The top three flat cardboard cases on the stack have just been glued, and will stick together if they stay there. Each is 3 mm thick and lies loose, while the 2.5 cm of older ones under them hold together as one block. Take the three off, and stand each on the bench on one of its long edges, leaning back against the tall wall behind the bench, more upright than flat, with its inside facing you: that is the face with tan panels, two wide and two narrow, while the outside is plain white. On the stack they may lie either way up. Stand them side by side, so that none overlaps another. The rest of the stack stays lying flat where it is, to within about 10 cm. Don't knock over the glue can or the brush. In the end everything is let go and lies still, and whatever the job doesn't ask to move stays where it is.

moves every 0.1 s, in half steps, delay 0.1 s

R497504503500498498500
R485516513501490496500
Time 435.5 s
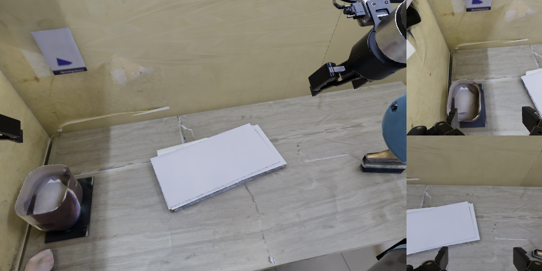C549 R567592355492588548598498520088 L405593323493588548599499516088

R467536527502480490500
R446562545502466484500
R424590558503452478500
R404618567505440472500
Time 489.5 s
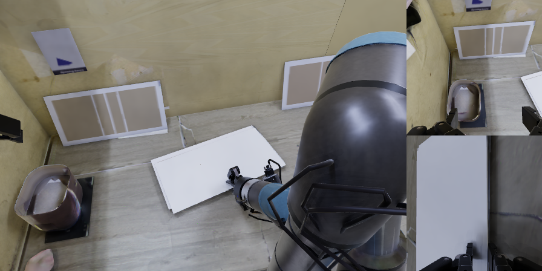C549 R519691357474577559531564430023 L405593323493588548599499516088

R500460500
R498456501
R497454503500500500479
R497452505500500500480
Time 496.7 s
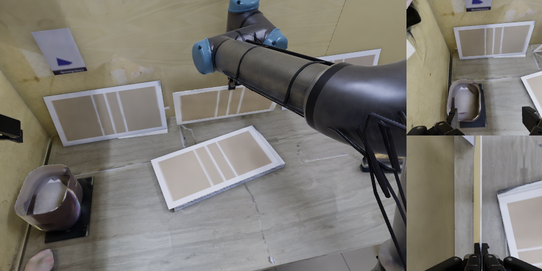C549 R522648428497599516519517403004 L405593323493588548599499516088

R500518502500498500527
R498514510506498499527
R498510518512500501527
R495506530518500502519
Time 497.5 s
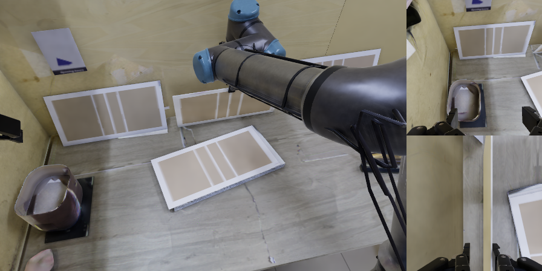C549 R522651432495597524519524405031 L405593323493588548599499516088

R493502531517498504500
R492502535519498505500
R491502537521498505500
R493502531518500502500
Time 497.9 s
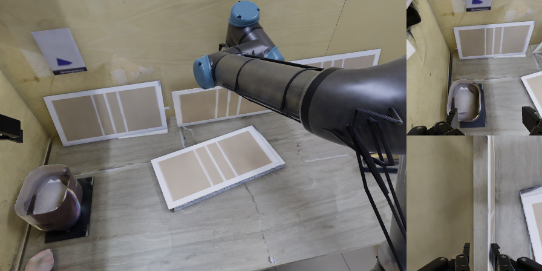C549 R521651436494594532518533407031 L405593323493588548599499516088

R494502535520500503500
R493502537520500503500
R493502531518500502500
R493502529512498503500
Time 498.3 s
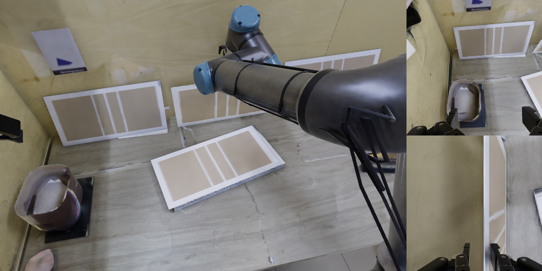C549 R520651441492591540517541410031 L405593323493588548599499516088

R493502527508498502500
R494494523
R495482521
R496470516
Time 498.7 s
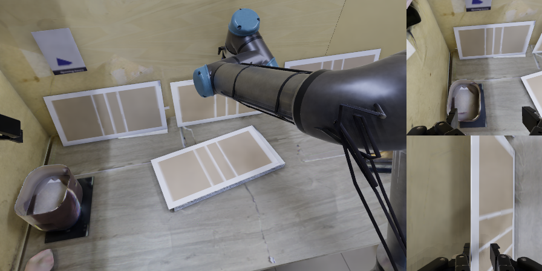C549 R519651444491590544518544412031 L405593323493588548599499516088

R498464508
R501460496500500498519
R503456488500500500519
R503460486502500500519
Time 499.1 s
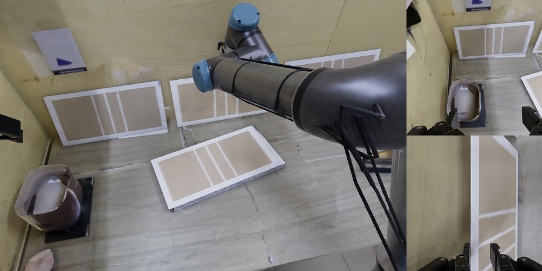C549 R519648445491590544518544412031 L405593323493588548599499516088

R503462480502500500519
R504462476502500500509
R506464468500500500520
R506466465500500500520
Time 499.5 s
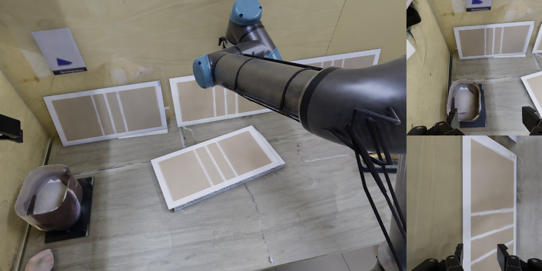C549 R519644444491589544517545412050 L405593323493588548599499516088

R507466463500500500520
R505466460500500498520
R505466460500500498510
R506472465
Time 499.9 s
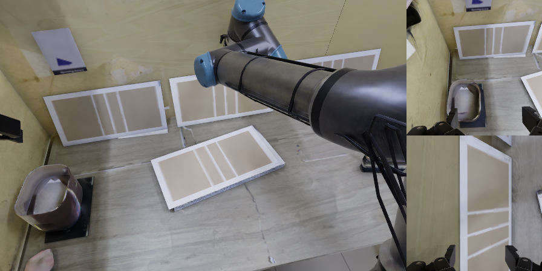C549 R520640439491589544517545412070 L405593323493588548599499516088

R506472465500500500518
R506472465500498500518
R507472463500498500518
R505470460500498500518
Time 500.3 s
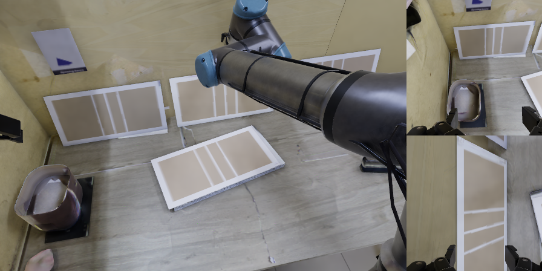C549 R521636436492589544517545412075 L405593323493588548599499516088

R506470458500500500508
R506470456
R506474465
R504482474
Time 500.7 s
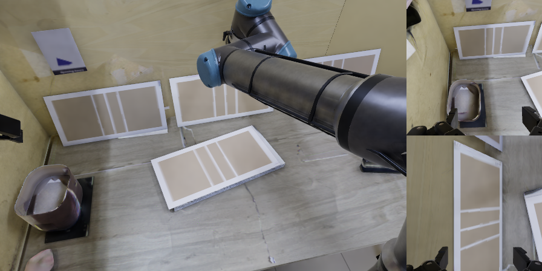C549 R522633431491589544517545412088 L405593323493588548599499516088

R504488484
R502494490
R501496494
R499498496
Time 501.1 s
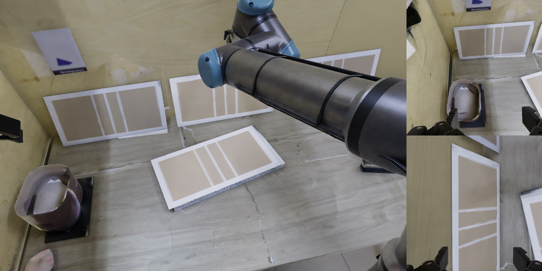C549 R522631429492589544517545412088 L405593323493588548599499516088

hold
hold
hold
hold
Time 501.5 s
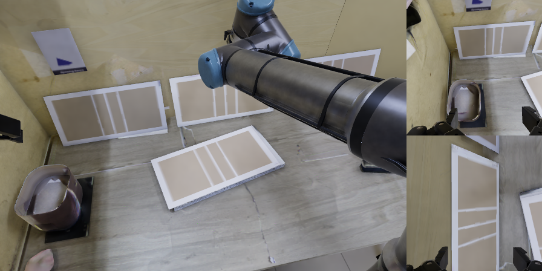C549 R522631428492589544517545412088 L405593323493588548599499516088

hold
hold
hold
hold
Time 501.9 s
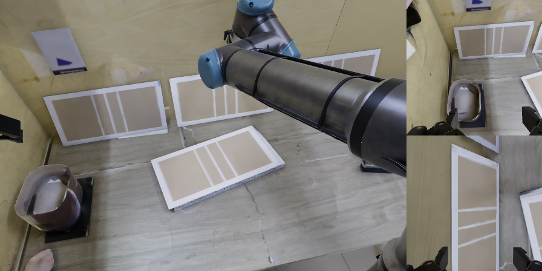C549 R522631428492589544517545412088 L405593323493588548599499516088

hold
hold
hold
hold
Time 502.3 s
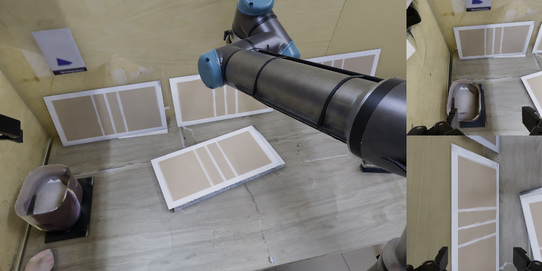C549 R522631428492589544517545412088 L405593323493588548599499516088

hold
hold
hold
hold
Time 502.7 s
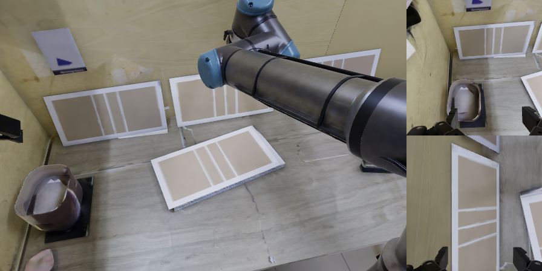C549 R522631428492589544517545412088 L405593323493588548599499516088

done
